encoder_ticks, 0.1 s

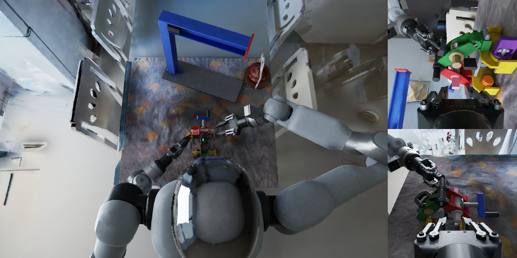R joints 10 29 -73 112 45 -17 -39, 341 -60 136, -4 69 -72, 100 3 -2, 33. L joints -70 72 154 -107 92 -28 -29, 315 63 100, 72 -69 -1, -2 -2 -100, 34. Camera -8 28 1217, 31 1 -95, 2 -100 -1
2158,2374,1213,3323,2559,1856,1606,33,1254,2866,3798,833,3091,1730,1721,34

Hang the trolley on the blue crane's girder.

2165,2360,1214,3322,2556,1853,1598,33,1266,2860,3790,831,3090,1730,1709,34
